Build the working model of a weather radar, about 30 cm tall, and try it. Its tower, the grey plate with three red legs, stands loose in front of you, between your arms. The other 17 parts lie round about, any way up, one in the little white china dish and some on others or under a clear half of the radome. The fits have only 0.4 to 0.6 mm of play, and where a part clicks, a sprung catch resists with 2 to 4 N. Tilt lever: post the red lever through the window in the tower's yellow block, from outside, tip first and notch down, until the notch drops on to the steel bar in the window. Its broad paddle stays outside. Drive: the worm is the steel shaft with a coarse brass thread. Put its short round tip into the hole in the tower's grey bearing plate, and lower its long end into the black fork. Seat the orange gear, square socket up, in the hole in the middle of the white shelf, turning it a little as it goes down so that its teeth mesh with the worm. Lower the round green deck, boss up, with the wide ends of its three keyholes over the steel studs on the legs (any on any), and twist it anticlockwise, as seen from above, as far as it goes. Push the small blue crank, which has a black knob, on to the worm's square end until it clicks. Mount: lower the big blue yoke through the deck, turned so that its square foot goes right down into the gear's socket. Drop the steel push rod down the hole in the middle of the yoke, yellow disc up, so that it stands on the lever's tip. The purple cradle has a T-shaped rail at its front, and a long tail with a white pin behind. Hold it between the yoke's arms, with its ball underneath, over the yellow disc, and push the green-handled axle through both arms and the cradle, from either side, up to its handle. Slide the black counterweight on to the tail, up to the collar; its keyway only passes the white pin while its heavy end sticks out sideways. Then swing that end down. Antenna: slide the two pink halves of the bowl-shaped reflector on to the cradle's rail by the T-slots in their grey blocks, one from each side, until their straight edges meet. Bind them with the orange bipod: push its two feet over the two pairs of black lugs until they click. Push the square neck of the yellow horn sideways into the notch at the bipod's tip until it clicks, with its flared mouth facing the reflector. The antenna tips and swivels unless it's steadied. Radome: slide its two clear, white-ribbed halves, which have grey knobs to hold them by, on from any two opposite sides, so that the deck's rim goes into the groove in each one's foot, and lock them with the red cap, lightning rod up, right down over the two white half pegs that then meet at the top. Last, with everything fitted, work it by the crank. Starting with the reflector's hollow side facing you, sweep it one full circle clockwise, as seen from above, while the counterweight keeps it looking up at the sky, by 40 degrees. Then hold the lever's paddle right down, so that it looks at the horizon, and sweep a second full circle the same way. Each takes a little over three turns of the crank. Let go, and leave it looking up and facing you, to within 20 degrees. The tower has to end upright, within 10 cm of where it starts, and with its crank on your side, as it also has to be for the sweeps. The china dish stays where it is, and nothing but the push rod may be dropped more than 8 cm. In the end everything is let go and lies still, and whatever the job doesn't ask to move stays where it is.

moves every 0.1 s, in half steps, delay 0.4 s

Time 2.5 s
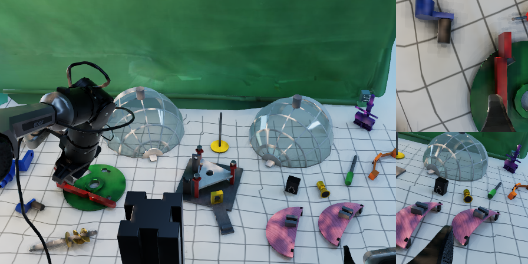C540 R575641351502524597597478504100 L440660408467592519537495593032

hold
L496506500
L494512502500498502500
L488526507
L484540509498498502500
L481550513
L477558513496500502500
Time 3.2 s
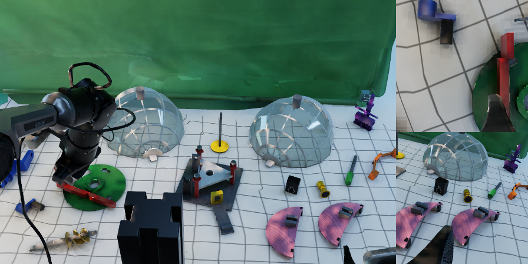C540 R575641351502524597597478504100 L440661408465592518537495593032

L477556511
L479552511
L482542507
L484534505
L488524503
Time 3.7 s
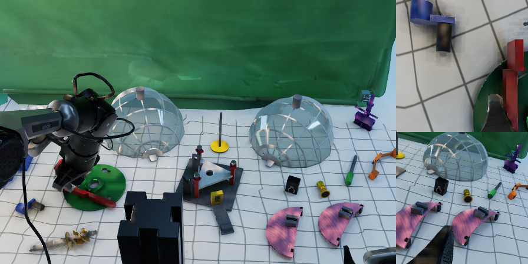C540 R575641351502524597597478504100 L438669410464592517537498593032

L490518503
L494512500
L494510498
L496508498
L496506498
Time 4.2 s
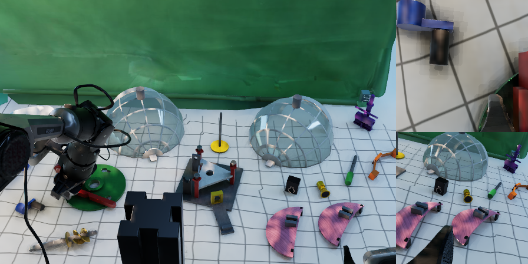C540 R575641351502524597597478504100 L435676411463592516537498593032

L496506498
L496506498
L496506498
L498504498
L498502500
hold
L498500500500500500473
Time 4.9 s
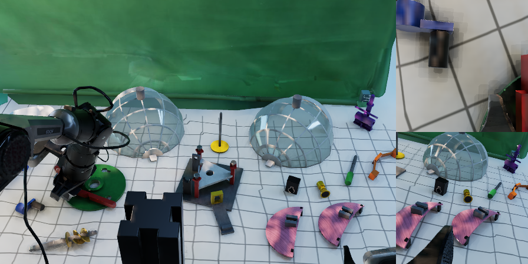C540 R575641351502524597597478504100 L434677411463592516537498593032

L498500500500500500473
L500500500500500500487
L502500500500500500494
L502500500500500500494
L502500500500500500494
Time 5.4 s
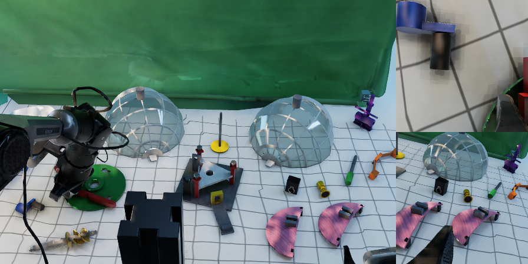C540 R575641351502524597597478504100 L434677411463592516536498593012

hold
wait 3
R498490504502498494490 L502492500
R498478508501496486490 L502484500
R495452520506490470486 L508468500500504498490
R492424530512486457490 L514452499498508496490
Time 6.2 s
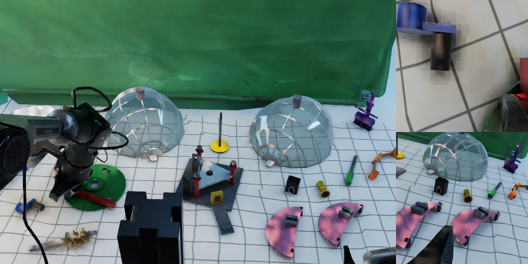C540 R575641351502524597597478504100 L434677411463592516536498593012

R481400547517478441486 L536438496496524492490
R473390558520474429490 L556432495493538486490
R456388569522466425486 L584440489491558482490
R442390575524462425490 L601446486491572478490
R426404578526458426485 L613450482495582476490
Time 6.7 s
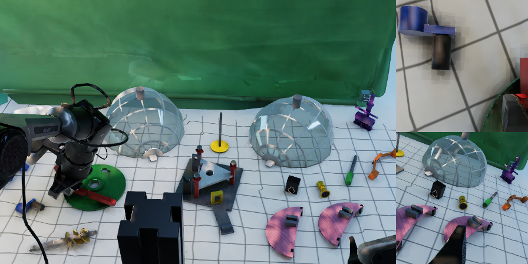C540 R573633355500522598591459509077 L435673411465592516540499592012

R418418581526456428490 L621448483499588474490
R406438579524452431487 L623442481507590474490
R398450578522448433491 L621440477511592475490
R390470572523444437500 L619434474515590477490
R383484566521440439500 L617430472519590477490
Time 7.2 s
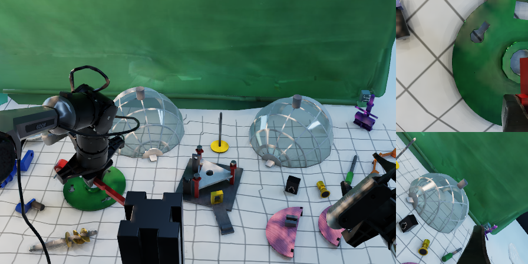C540 R562614370483512598554418519053 L454664408487597521577496564012

R379506557521438443500 L614426468525588479490
R377520551521436445500 L612420464531588478490
R378540539519432451500 L608414462537586478490
R381552530520430455500 L604408460541584478490
R397556516516436463500 L592410461541574480490
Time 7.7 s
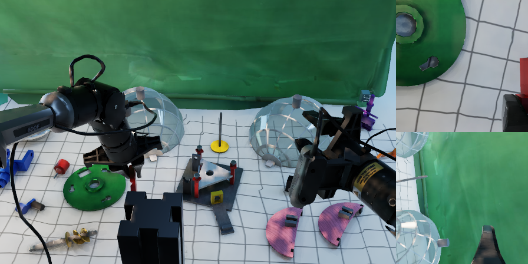C540 R540608385453514587503402518045 L476653403518595527598480506012

R410558507514442469500 L580414462539564482490
R436546501511456477500 L558432471531548486490
R454534499507466486500 L543446478525534489490
R474518497504480492500 L525462487516520491490
R486506499502490498500 L516472493510510493490
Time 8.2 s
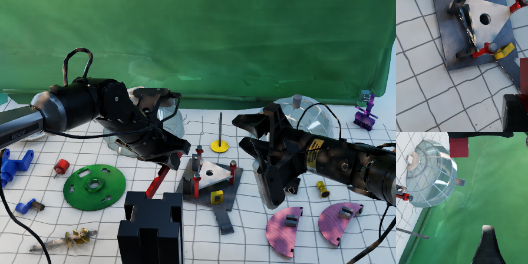C540 R518620391425526560468405501045 L496638396546583530582474449012

R494500500 L510478495506504494490
R496498502 L508478498506502494490
R496498502 L508478498506502494490
R496498502 L508480498504502496490
L506484498
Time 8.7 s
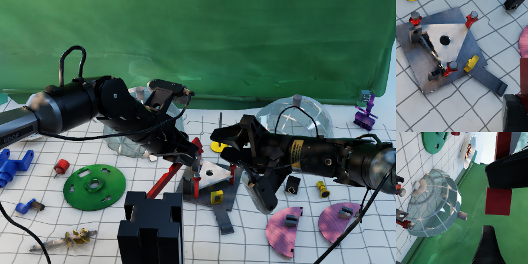C540 R513625391419530550462408493045 L500634393553579530573476436012

L504488500
L504490500
L502492500
L502496500
hold
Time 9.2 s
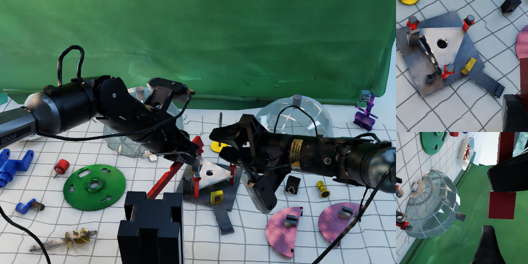C540 R512625391418529550462408493045 L501633393554578531572476435012

hold
hold
hold
hold
R496504504
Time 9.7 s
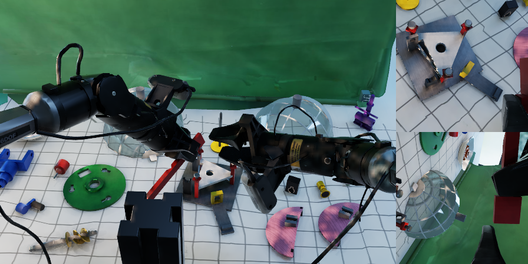C540 R512625391418529550462408493045 L501631393555577532572476435012

R490506507
R481508511498500502500
R475510517
R471512524496504504500
R467514528496506504500
R473514527498506502500
R479512525498506500500
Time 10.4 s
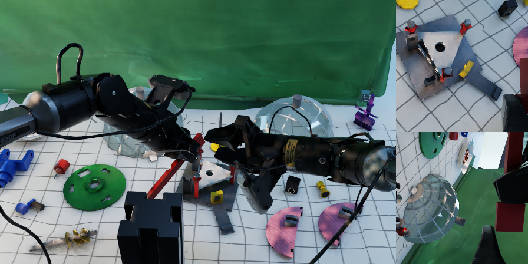C540 R509626392417529548463407492045 L501631393555578532572476435012

R487510519500506498500
R493508514500506498500
R499504512
R503502510
R504502508
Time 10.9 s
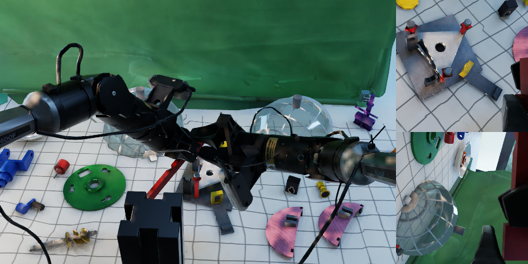C540 R503628395416528548465406493045 L501631393555578532572476435012

R504504508
R506504508
R504502506
R504500504
hold
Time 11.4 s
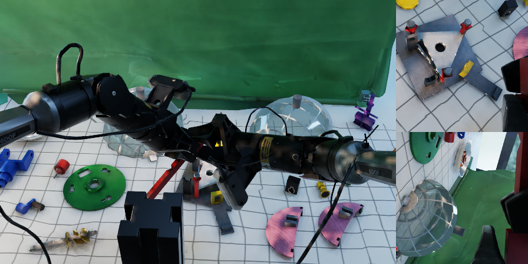C540 R501628396417528548465407493045 L501631393555578532572476435012

hold
hold
R500500500500500502472
R500500500500500502472
R500500498500500500486
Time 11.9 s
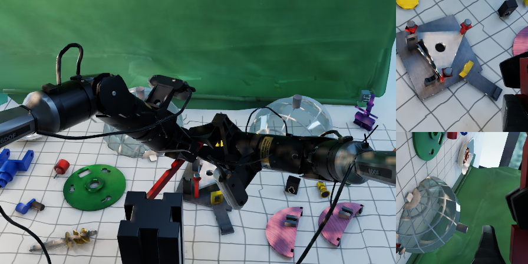C540 R502629397418529549464407494045 L501631393555578532572476435012

R498502496498498500494
R498502498498500500494
R500500498498500500494
R500500498498500500504
hold
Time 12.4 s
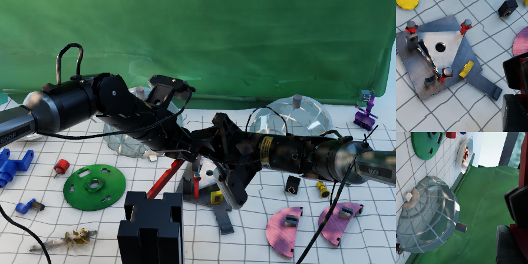C540 R502629397418528550464407494024 L501632393555578532572476435012

hold
hold
L500500500502500500514
L500500502502500498512
L500500502502500498508
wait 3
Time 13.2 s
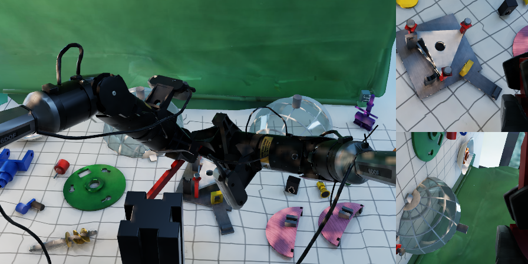C540 R502629397418529549465406496024 L501632393555578531572476435022

L492494498
L488486499
L480472493
L471462486
L465452478
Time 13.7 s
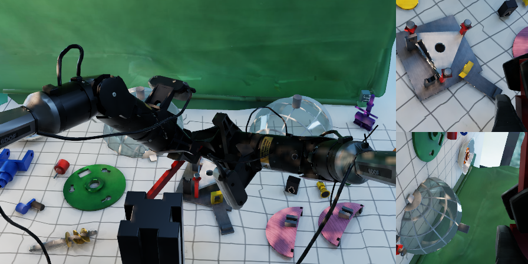C540 R502629397418529550465406496024 L501632393555577532572476434022

L463446476
L467454480
L471462484
L481478491
L490488497
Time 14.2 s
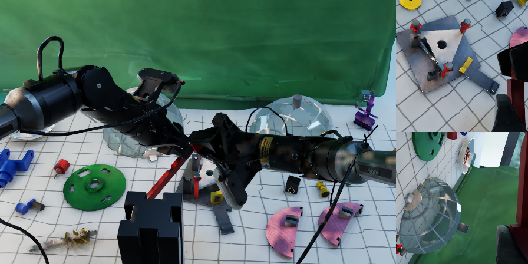C540 R502629397418529550464407495024 L497626391556577532571476434022

L494494500
L496496500
L496494500
L496496500
L496498500
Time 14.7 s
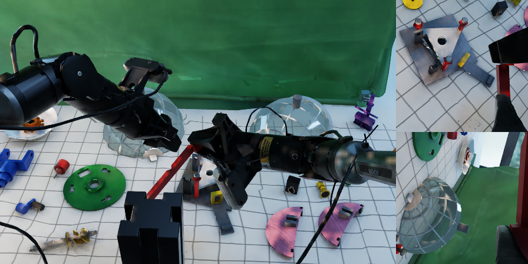C540 R502629397418529550464407495024 L493620388556577532571475434022

hold
hold
hold
hold
R500504504496504502500
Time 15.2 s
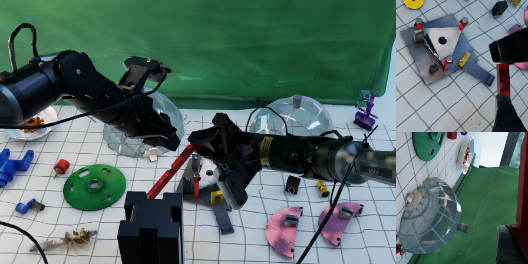C540 R502629397418529550464407495024 L493620388556577532571476434022

R502506508490510505500
R507514516476522509500
R511522521463532514500
R517532525449544519500
R523540525441554523500
R527548519437560525500
R531554512435560528500
R534560502433562528500
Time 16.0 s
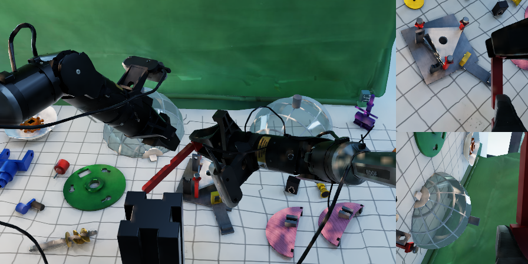C540 R503631400424533556470406514024 L493620388555577532571476434022

R534564494433562528500
R531564482435560528500
R529564474438560529500
R532570464437562525500
R538574456437566521500
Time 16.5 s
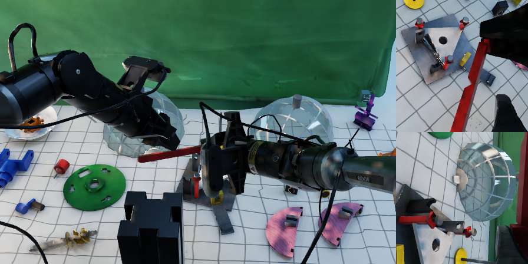C540 R508639403442546567497416555024 L493620388555577532571476434022

R539576444437568517500
R539574436437568517500
R536570426439568515500
R533568416439568515500
R531564404439568511500
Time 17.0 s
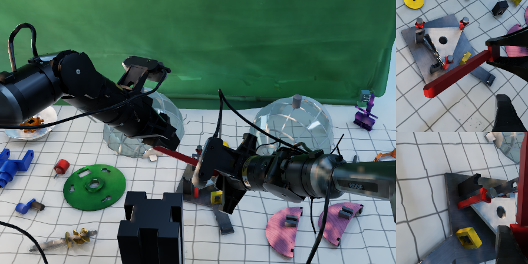C540 R514652397464568563542451577024 L493620388555577532571476434022

R531562398440568509500
R528556392442568503500
R528552392444566501500
R521546413452556499500
R514542435460546496500
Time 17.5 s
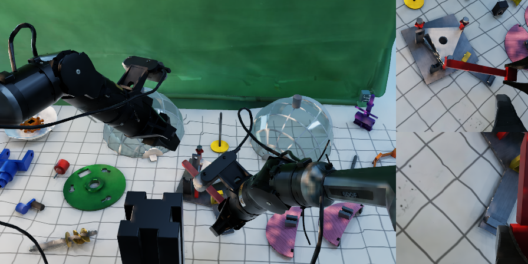C540 R520663383481587546576483563024 L493620388555577532571476434022

R508538470472530496500
R502534498482518495500
R499526512492508496500
R499520516496504498500
R503516510
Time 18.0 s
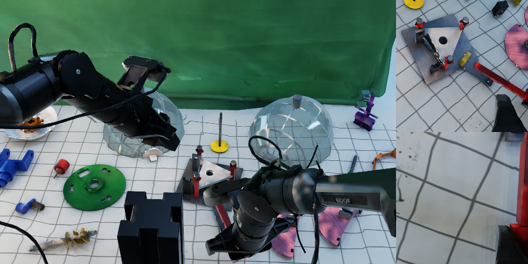C540 R523671366493597521595500531024 L493620388555577532571476434022

R502512506
R502510504
R502508504
R500508504
R500506502
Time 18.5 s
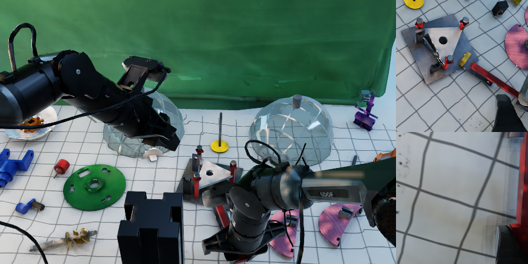C540 R523674367495598517597500526024 L493620388555577532571476434022

R500504502
hold
hold
hold
hold
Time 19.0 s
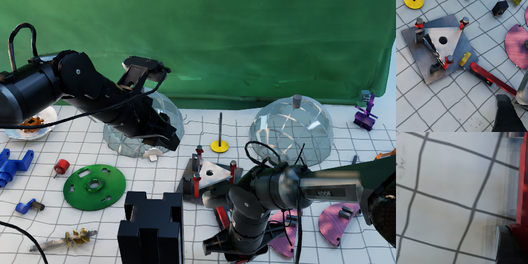C540 R523675367496599516597500526024 L493620388555577532571476434022

L507498514506502498491
L516498527510504493492
L523496559525506489489
L531498586535508484492
L523502621549504487489
L508508642556498491493
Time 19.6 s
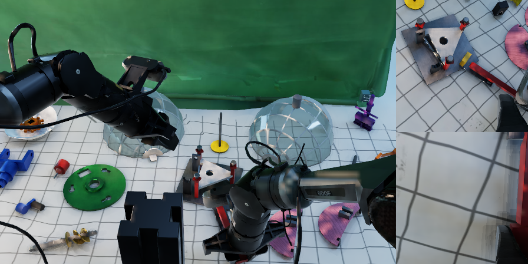C540 R523675368496599517597500526024 L493620389556576532571476434017

L480516651558488501500
L458522652556480507500
L432534642549472517500
L413542633543466526500
L392546620538458532500
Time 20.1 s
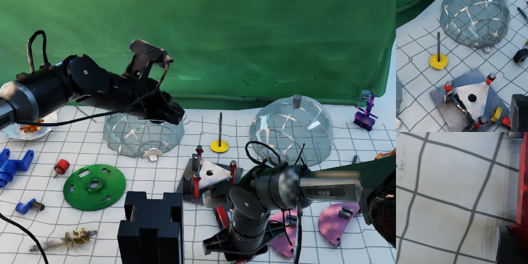C540 R523675368496599517597500526024 L496619412562557554569494427000

L376546611536454536500
L393550586530462534500
L414552567524474533500
L445542551525488525500
L466528546531498516500
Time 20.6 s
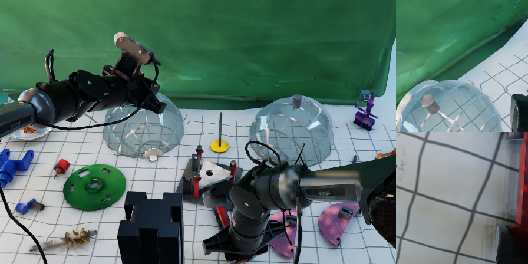C540 R523675368496599517597500526024 L478626439537544582582527449000

L498520534532512506500
L525516523532526500500
L556526501524540493500
L575536482515552489500
L592556455501562484500
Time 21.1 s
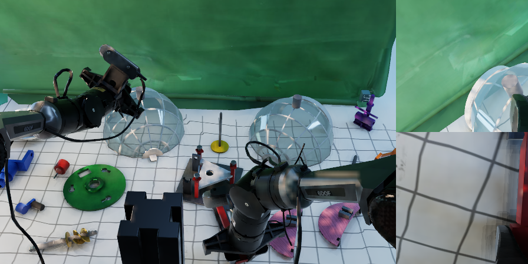C540 R523675368496599517597500526024 L465633451522531592580549465000

L598570433489570483500
L595586409475572481500
L588594391465572484500
L571600376453568487500
L557600367447566491500
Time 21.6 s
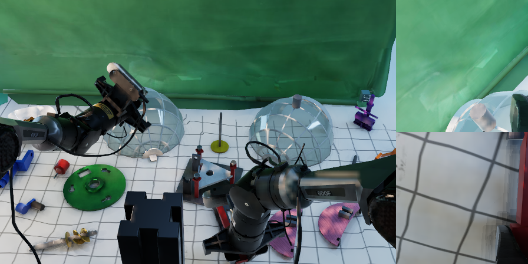C540 R523675368496599517597500526024 L478641447554520582567548444000

L537598370446558495500
L523594377448550497500
L513580401456538500500
L506568424466528500500
L501550454478516499500
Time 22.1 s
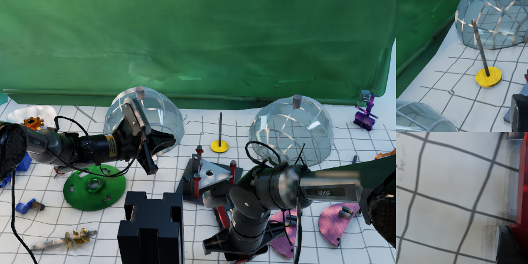C540 R523675368496599517597500526024 L492659424586532541535522409000

L501536474488508499500
L501522486492502498500
L501514490
L501510490
L502510492
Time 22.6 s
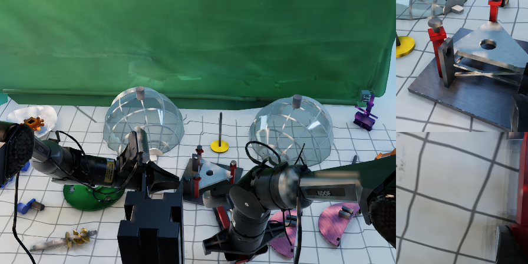C540 R523675368496599517597500526024 L494670411591538518518503402000

L502510492
L502508492
L502506494
L502502496
hold
hold
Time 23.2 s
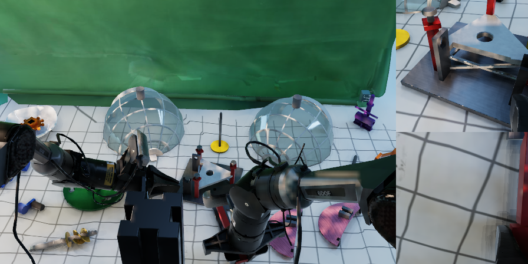C540 R523675368496599517597500526024 L494672410591539517518501402000

hold
L502510500
L502520500
L502526498
L502526500
L502522500
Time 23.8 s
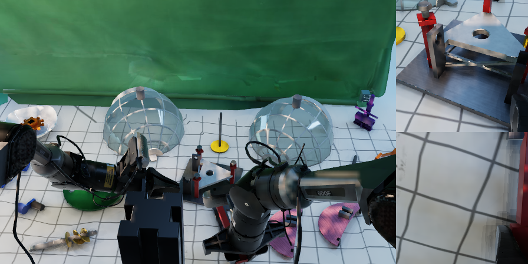C540 R523675368496599517597500526024 L494673409591538516518499402000

L502522502
L500526502
L500530500
L498530500
L498530500500502506500
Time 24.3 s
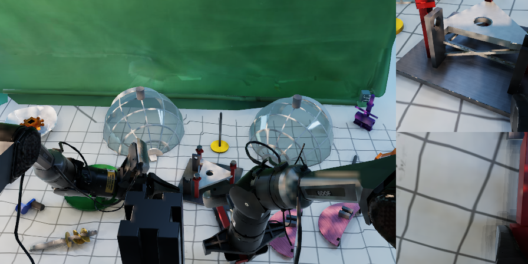C540 R523675368496599517597500526024 L494676409592536517518499402000

L496530500500500508500
L496530500498500508500
L496530500499500510500
L496530500499500510500
L496528500498500508500
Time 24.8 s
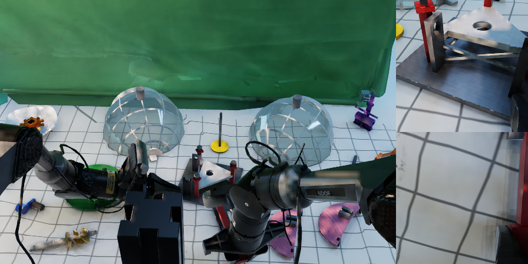C540 R523675368496599517597500526024 L494676409593533517518500402000

L496526498498500508500
R498496506496502500500 L496526498498500508500
R499490512494506500500 L496526498498500508500
R499490510494504500500 L496526498498500508500
R502494502 L496526498498500508500
R504498496 L496526498498500508500
R504500496 L496526498498500508500
R504500500 L496526498498500508500
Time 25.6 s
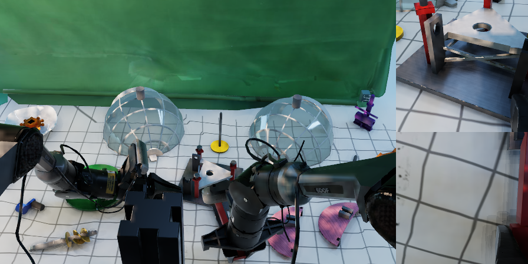C540 R522674370494598516597502524024 L495676410593533516517500402000

R502500502 L496526498498500508500
R500498506 L496526498498500508500
R500498508 L496526498498500508500
R501498510 L496526498498500508500
R501498510 L496526498498500508500
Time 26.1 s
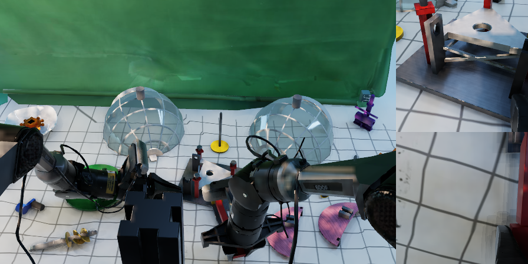C540 R522674370494599515597502524024 L495676410593533516517500402000

R499500510 L496526498498500508500
R499500510 L496526498498500508500
R500502508 L496526498498500508500
R500502506 L496526498498500508500
L496526498498500508500
